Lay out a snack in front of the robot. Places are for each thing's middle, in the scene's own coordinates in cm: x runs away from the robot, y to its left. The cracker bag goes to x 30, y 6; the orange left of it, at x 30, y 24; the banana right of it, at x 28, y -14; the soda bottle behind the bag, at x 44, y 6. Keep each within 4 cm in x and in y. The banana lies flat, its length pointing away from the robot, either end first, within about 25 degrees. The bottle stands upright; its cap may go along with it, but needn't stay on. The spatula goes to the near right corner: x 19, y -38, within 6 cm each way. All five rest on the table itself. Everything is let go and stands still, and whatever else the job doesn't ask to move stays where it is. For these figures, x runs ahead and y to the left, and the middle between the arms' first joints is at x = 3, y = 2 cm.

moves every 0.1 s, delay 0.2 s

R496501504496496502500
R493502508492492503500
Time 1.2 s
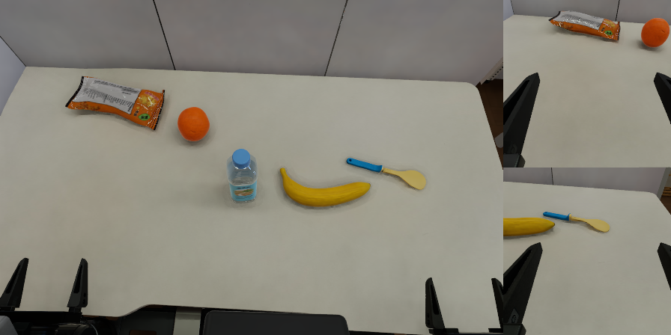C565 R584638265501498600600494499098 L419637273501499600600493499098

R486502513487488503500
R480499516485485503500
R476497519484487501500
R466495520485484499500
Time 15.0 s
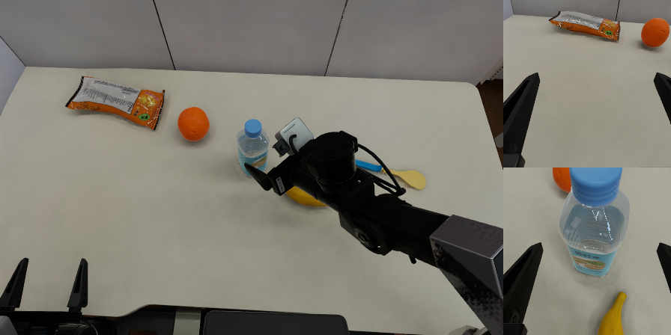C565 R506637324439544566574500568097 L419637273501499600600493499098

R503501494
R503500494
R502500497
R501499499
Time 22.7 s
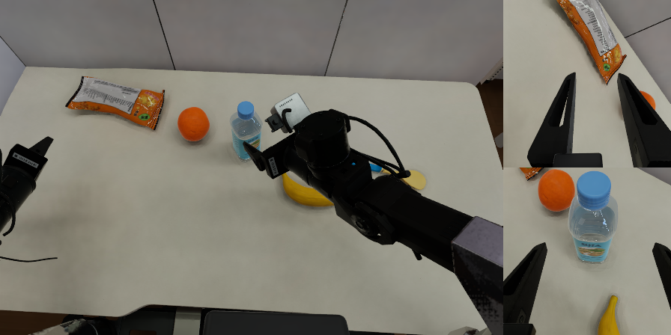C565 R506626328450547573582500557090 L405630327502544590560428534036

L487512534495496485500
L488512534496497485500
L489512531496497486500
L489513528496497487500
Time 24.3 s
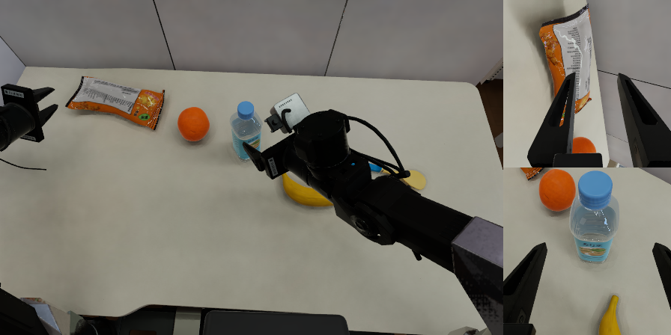C565 R506626328450547573582500557090 L396638357516550585515413548036

L497504506499500497500
L497504505499499496500
L498503503
L499502501
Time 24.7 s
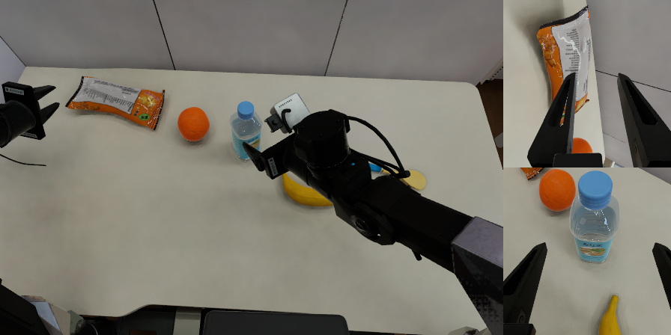C565 R506626328450547573582500557090 L395639359517550585511413548036

hold
hold
L500511502
L500522505
L501532507
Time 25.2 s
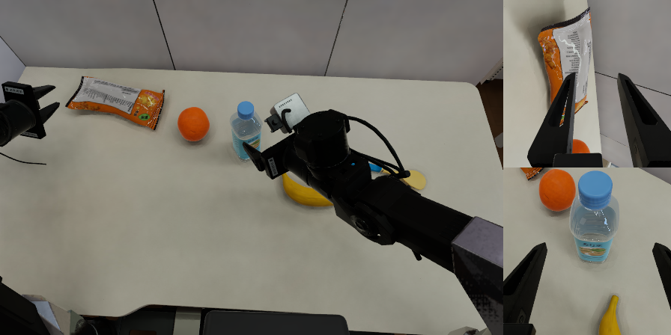C565 R506626328450547573582500557090 L395641360517549586511413548036

L501537508
L502532508
L502527508498499500500
L501520508
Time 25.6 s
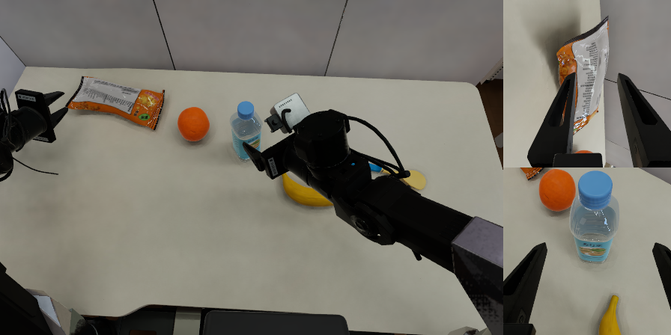C565 R506626328450547573582500557090 L395651362517549585511413548036

L502516508
L502513510
L503511511
L502506508
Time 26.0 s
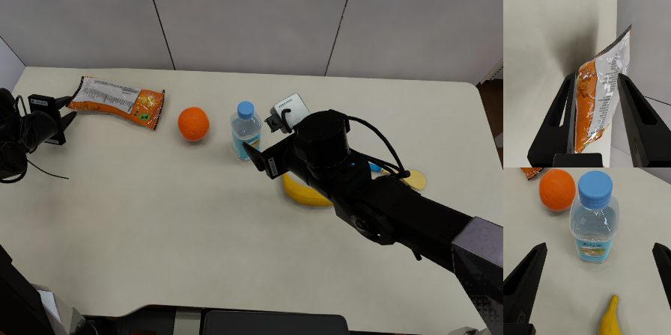C565 R506626328450547573582500557090 L395657365516550585510414549036

L502505506
L501504507
L502504507
L501504506
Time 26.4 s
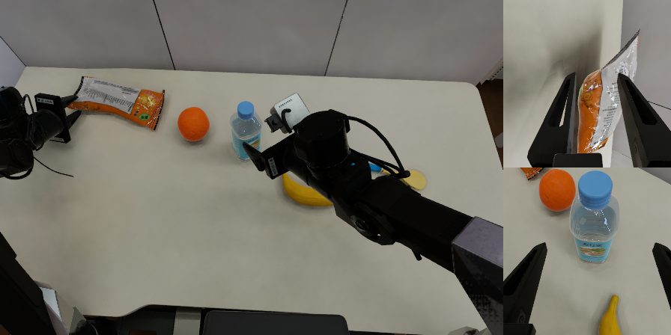C565 R506626328450547573582500557090 L396659369516550585510414549036

L501504506
L501504506500499500489
L502504506500499500489
L502503504500500500469
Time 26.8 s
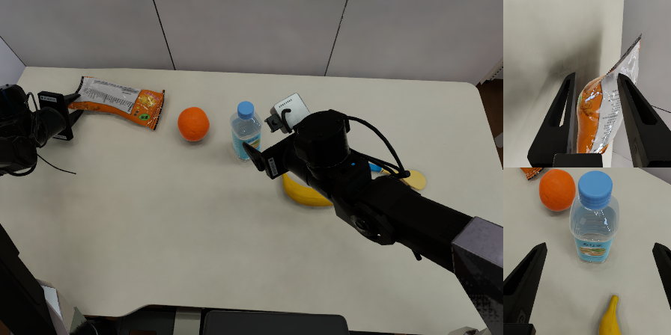C565 R506626328450547573582500557090 L396660371516550585510414549029

L501502502500500500473
L501501501500500500485
L501500501500500500487
L500500500500500500488
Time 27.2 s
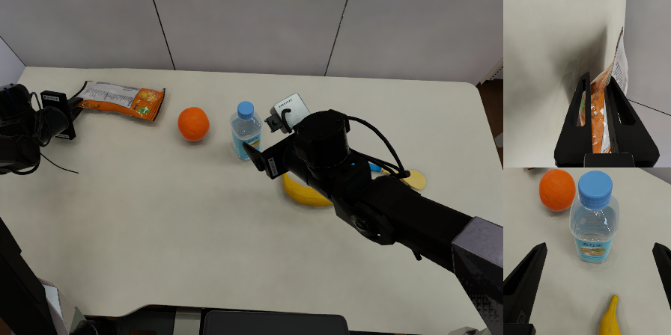C565 R506626328450547573582500557090 L397661371516550585510414549013

L500499500500500500488
L502491494
L504483488
L507474482501502500490
L510468479502504501490
L514470477502506501490
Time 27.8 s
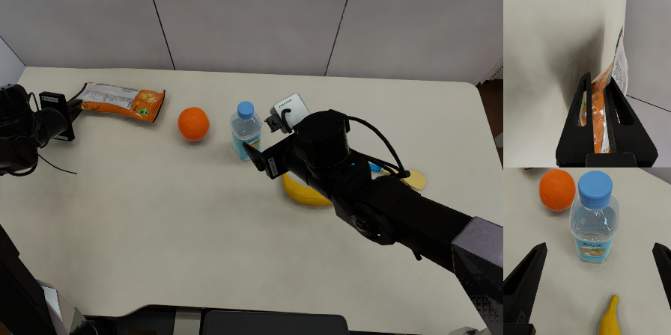C565 R506626328450547573582500557090 L398658367517552584509414551012

L517472476502506500490
L521477476501506500490
L523480476501507500490
L528484477501508500490
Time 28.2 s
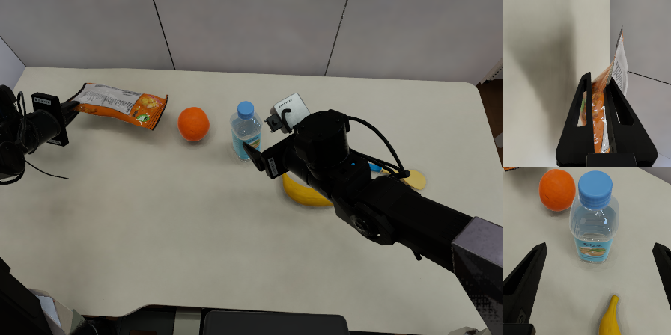C565 R506626328450547573582500557090 L405648357524551583514414549012

L529488477501508500490
L531491478501508500490
L532493479501508500490
L533495480501508501490
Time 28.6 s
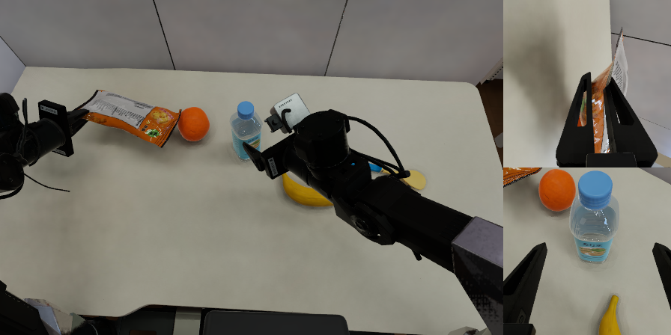C565 R506626328450547573582500557090 L416645348532551580519414548012

L533496482502508501490
L533497483502507500490
L534498483501507500490
L534499484501508500490
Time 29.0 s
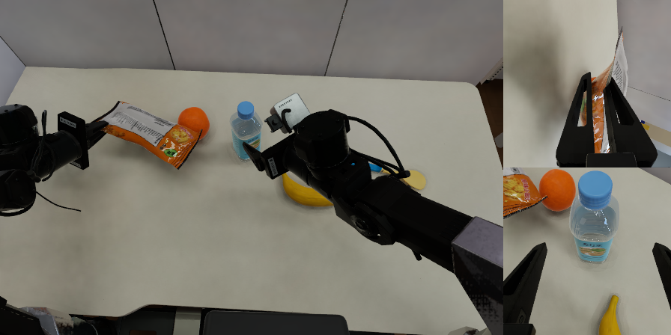C565 R506626328450547573582500557090 L427645342539551577523414545012

L534499485501508500490
L534501485501507500490
L534502485501507500490
L535503485500508500490
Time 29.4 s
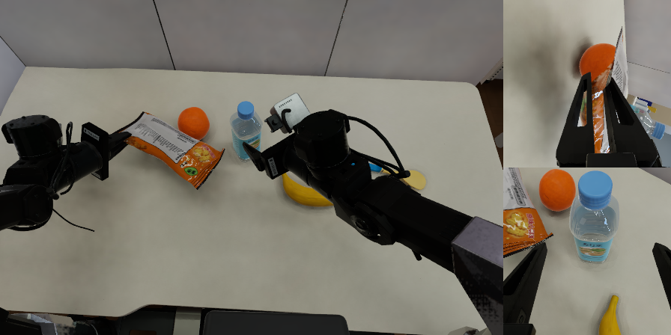C565 R506626328450547573582500557090 L440646336546551573527414543012

L534503486500508500490
L534503486501508500490
L534504486501507500490
L534506486500507500490
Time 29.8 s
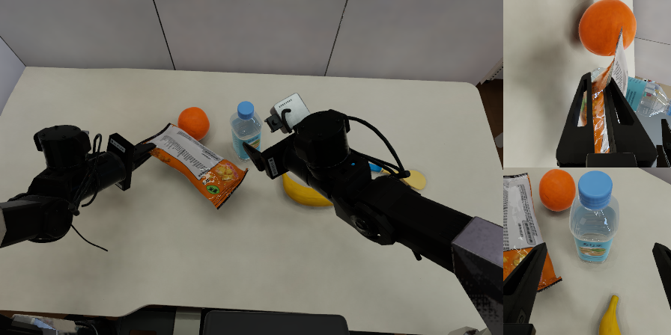C565 R506626328450547573582500557090 L454648330554551567532414539012

L535508486500508500490
L532510487500508500490
L530512488500508500490
L524512491500507500490
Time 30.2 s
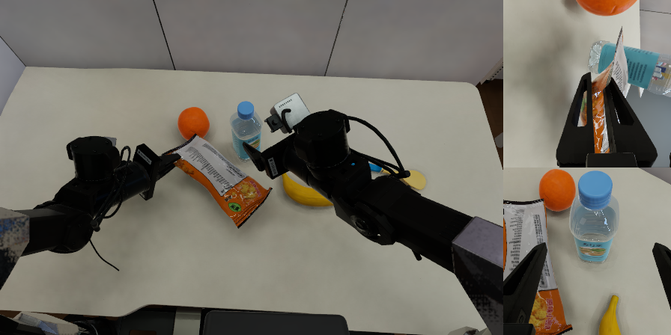C565 R506626328450547573582500557090 L465650325560550563535413536012

L519512493499507500490
L514511494499507500490
L512510495500508500490
L510511496500506500490
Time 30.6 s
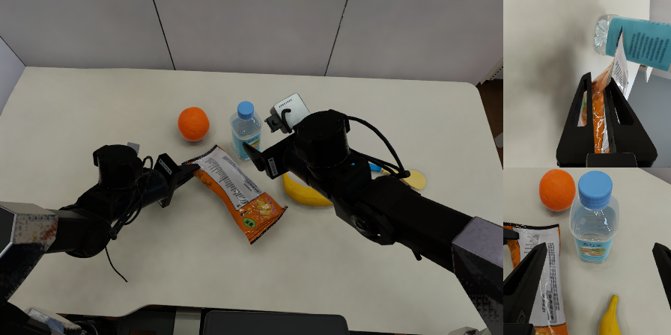C565 R506626328450547573582500557090 L474654322566550556538413532012

L509511497499504500490
L506508497499503501490
L505507498
L504506499
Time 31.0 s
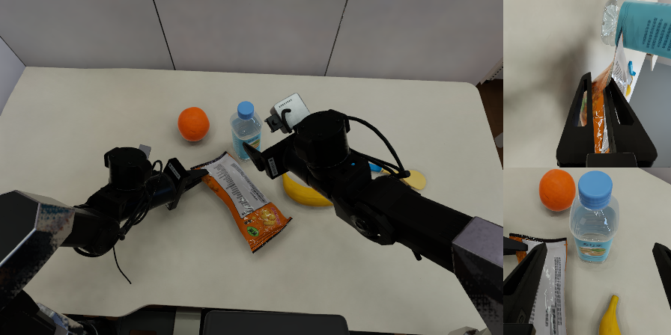C565 R506626328450547573582500557090 L476658321568551552540414531012

L503506499
L502506499
L503506499
L503506499
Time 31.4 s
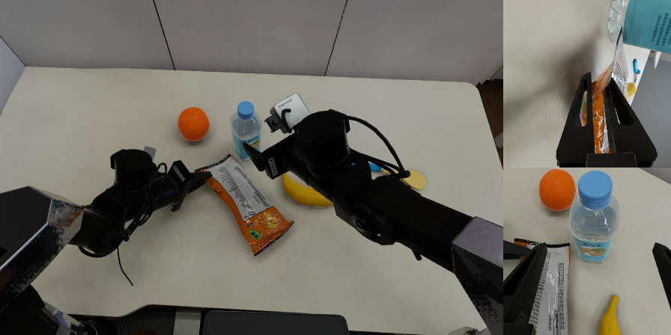C565 R506626328450547573582500557090 L478659321569550552541414530012

L503507499
L502504499
L501502499
hold
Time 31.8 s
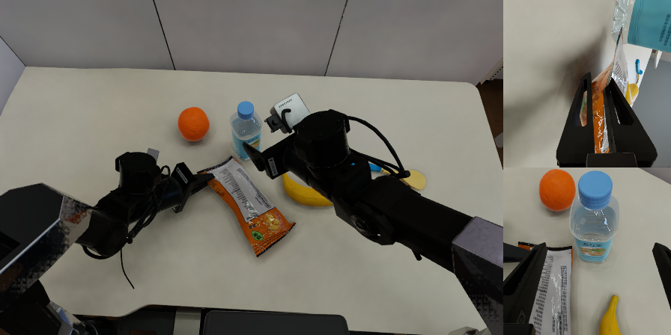C565 R506626328450547573582500557090 L479661320569550552541414530012

hold
R508505496499499497500 L500501499500500500523
R517510492498498494500 L500500499500500500523
R524514489496495489496 L500500500500500500517
R527515489495493486500 L499499500
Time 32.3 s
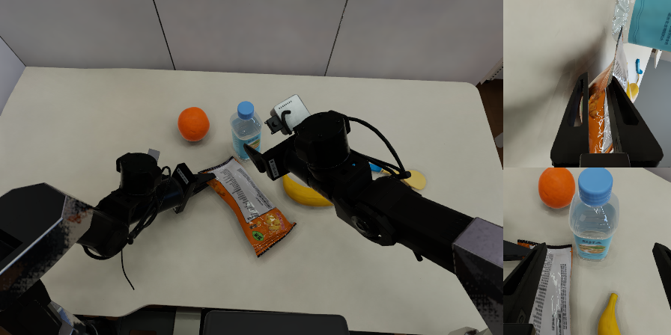C565 R508628326451550571581497558090 L479661320569550552541414530031

R528514490495492486493 L493495495
R527514490494491486495 L487490490
R527514490494491486493 L482481487
R527513490494491486495 L481474487
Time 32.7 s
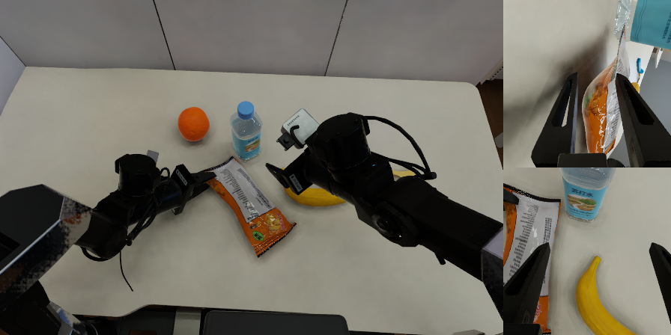C565 R519636320455567558569485571081 L476660318569551551541414531033

R526512490494490486492 L485469490
R525511491493490487494 L490466494
R521510493493489488493 L495468498503500499500
R517509494493489489495 L498473500
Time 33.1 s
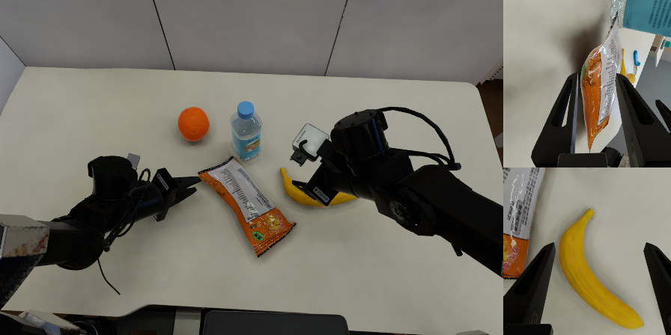C565 R529641315461581545553479582072 L471651314568552551541415532033

R514508495492489489500 L499485500
R512507496492488489500 L500493500
R511506498492487490500 L499498500
R511506497492488491500
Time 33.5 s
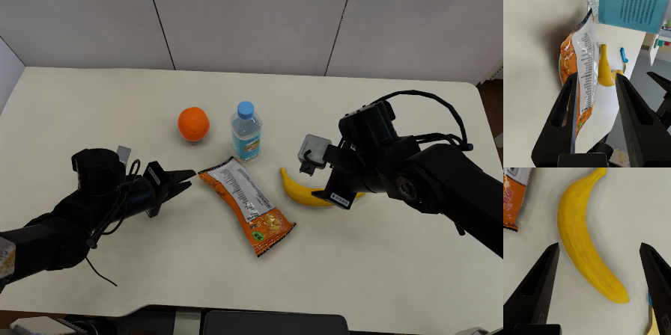C565 R534644312469590529533482593068 L470646314569551552541414530033

R507504500495494495500
R505503499495493495500
R506503498493490494500
R505503500494492495500
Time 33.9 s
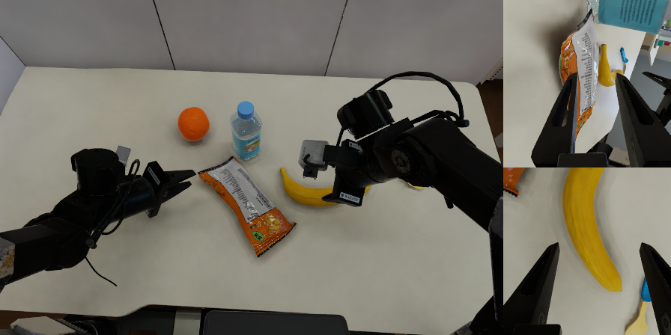C565 R537645311474595519520486597068 L470646314569551552541414530033

R505504500494491495500
R505503498492488494500
R505503500493491495500
R504504501495495497500
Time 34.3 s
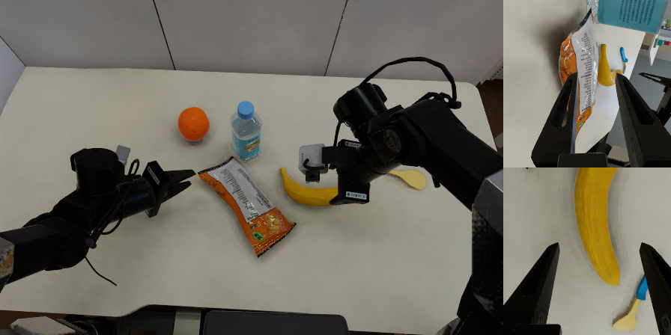C565 R539646309480598505504495600068 L470646314569550552541414530033

R503503500498498499500
R502501501
hold
hold
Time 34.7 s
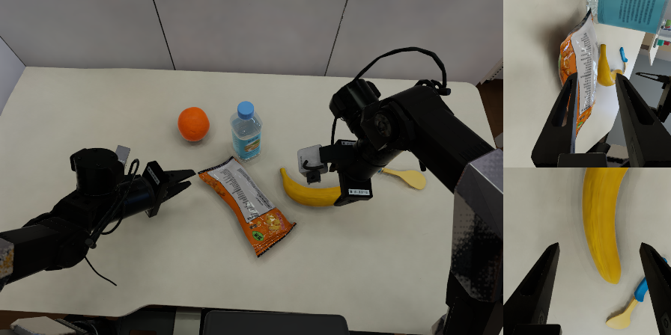C565 R540648309482598500499500600068 L470646314569550552541414530033

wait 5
R497510500
R494520500
R494523498
R495522497
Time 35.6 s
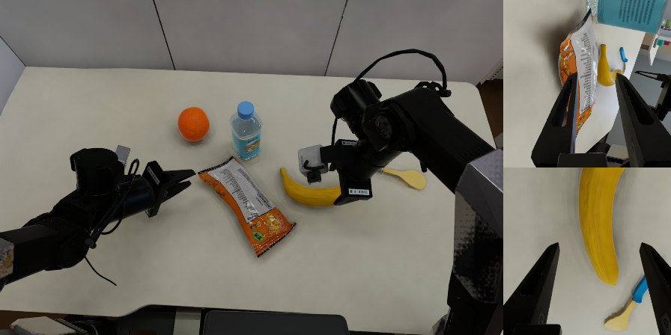C565 R540652310482598501500498600068 L470646314569550552541414530033

R496519498498499499500
R497517498
R496516499
R497514498
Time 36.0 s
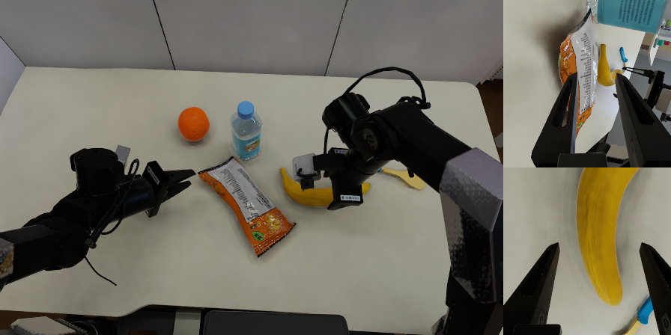C565 R538659310482598500499500600068 L470646314569550552541414530033

R498510498
R498508498
R497508499
R498508499
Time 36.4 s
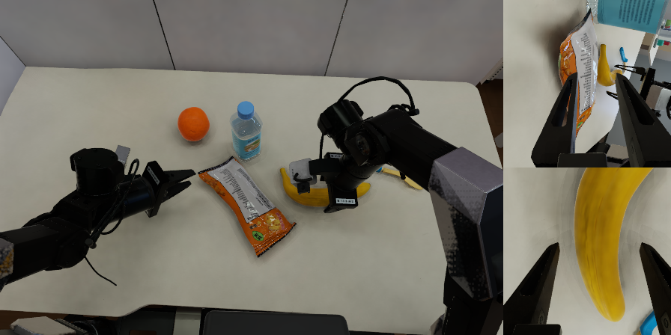C565 R538662310482598500499500600068 L470646314569550552541414530033

R498508499
R498507499
R498507499500499500481
R498507498500499500481
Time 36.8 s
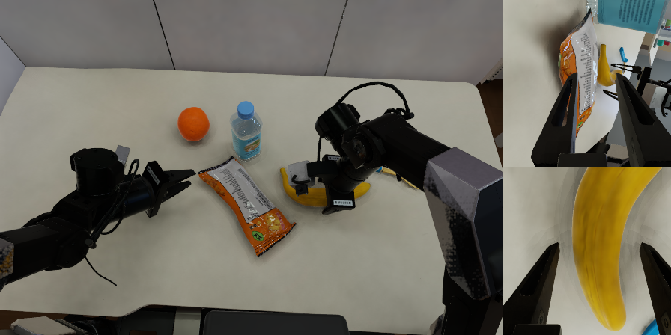C565 R537664310482598500499500600068 L470646314569550552541414530033

R499505498499500500460
R499503499499500500460
R499501500500500500463
R499501499500500500466
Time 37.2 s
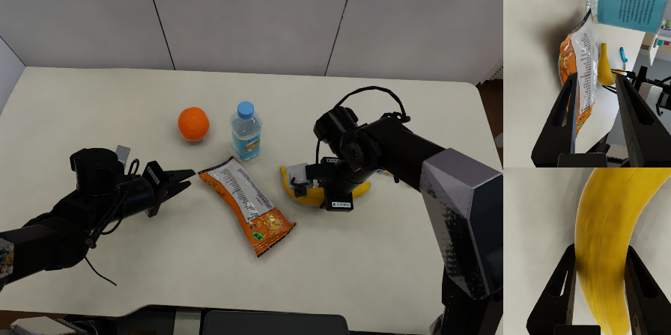C565 R537666310482598500499500600034 L470646314569550552541414530033

R499501499500500500467
R499501499500500500467
hold
hold
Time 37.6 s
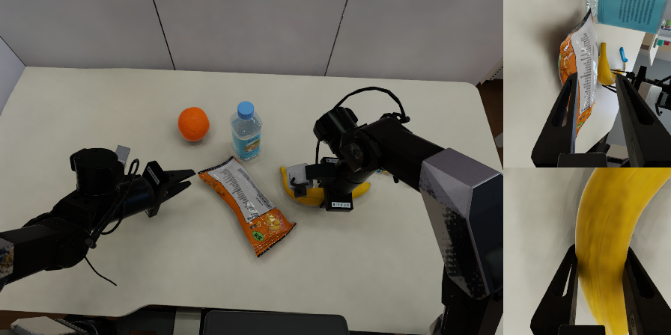C565 R537666310482598500498500600034 L470646314569550552541414530033

hold
R501495500
R502490500
R501487501
R501486503501502500490
R501486502501508500490
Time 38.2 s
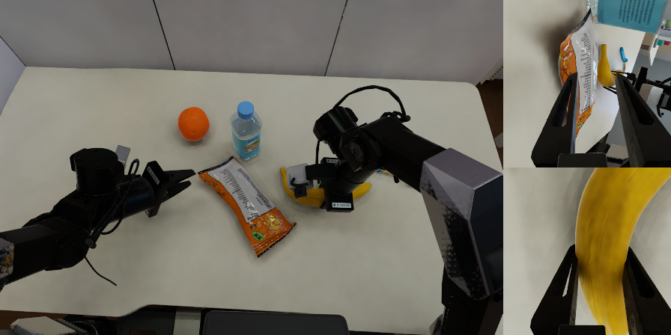C565 R537664309482598499498501600034 L470646314569550552541414530033

R501486501501513500490
R502485500501516500490
R502485500501518500490
R502486498501518500490
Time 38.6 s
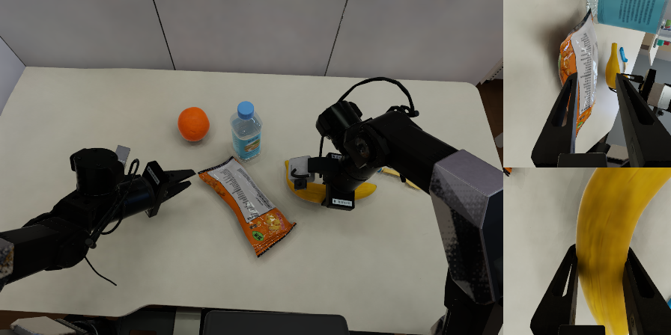C565 R538659309483598502519501598034 L470646314569550552541414530033

R502487496501518501490
R503490493501518500490
R504492491501518500490
R504495490501518500490
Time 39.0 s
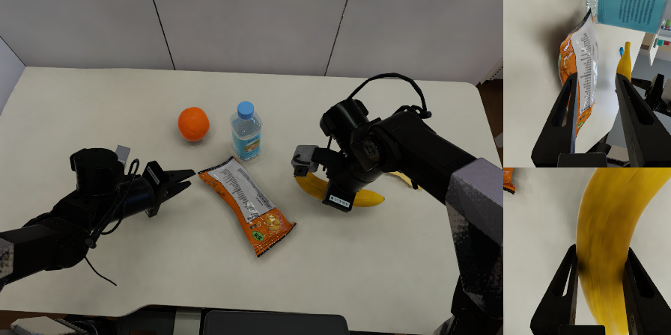C565 R538655308484599506543501590034 L470646314569550552541414530033

R504497489501518500490
R504500489501518500490
R504501489501518500490
R504503490501518500490
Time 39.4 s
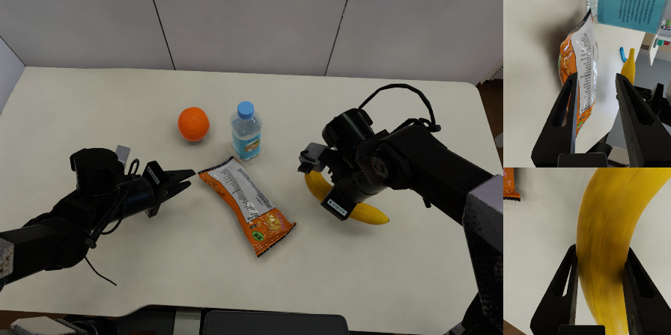C565 R540654303487598511569501572034 L470646314569550552541414530033

R503504490500518500490
R503507491500518500490
R503508493501518499490
R502509494501518499490
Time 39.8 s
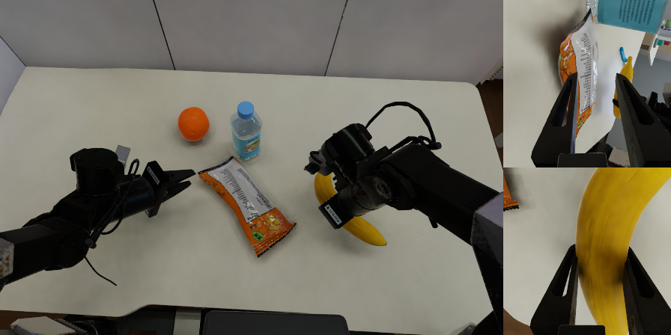C565 R541657299491599514587501550034 L470646314569550552541414530033

R501510496500518500490
R501511498500515500490
R501511499500512500490
R501507500500506500490
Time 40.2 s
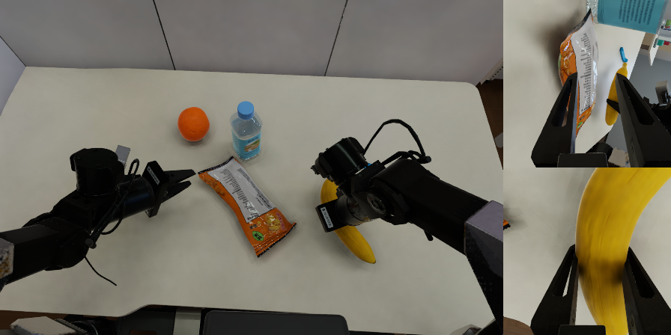C565 R542661298495599516596501527033 L470646314569550552541414530033

R501507501
R500507502
R501507501
R501506501
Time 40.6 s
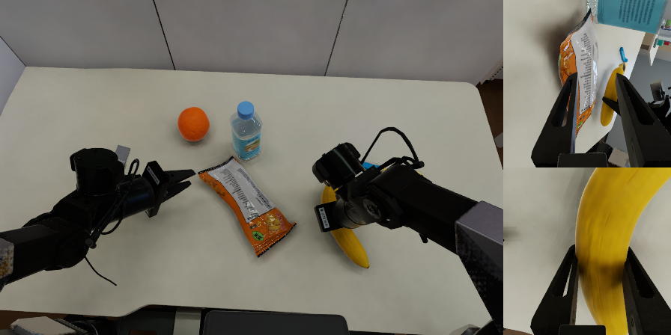C565 R541663298495599516597501524033 L470646314569550552541414530033

R500506501
R500506501
R501506501
R501504501
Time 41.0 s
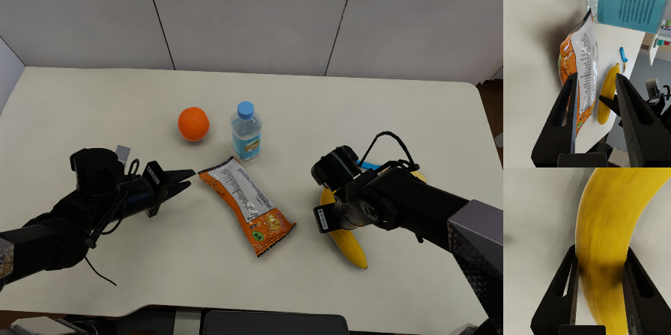C565 R541665298495599516597501524033 L470646314569550552541414530033

R501502501
hold
hold
R500500501500501499514 L499500507501501502500
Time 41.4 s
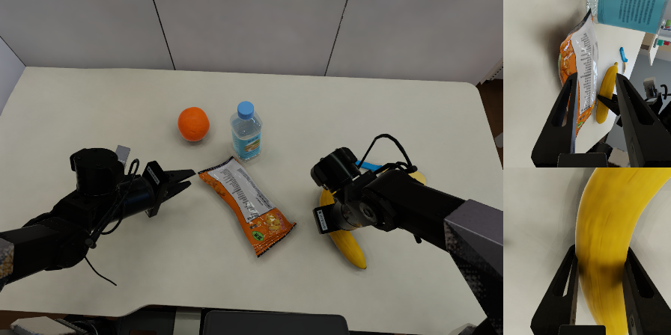C565 R541666298495598517597501524033 L470646314569550552541414530033

R500499500 L497500513503502505500
R500498500500500500517 L496501518505504510513
R500496500501500500508 L496502518506505514513
R500490500501500500513 L496501519507505515519
R500483500500500500510 L496501519508505516514
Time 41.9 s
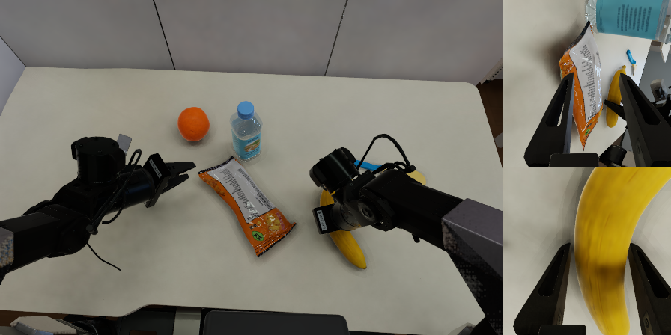C565 R542666298496599516597500524051 L469645319565555552553418520045

R499474500501500501506 L496502519507505516520
R498469501 L497502518506506515514
R498466501 L497502518506506515520
R498465501 L497503518506506516514
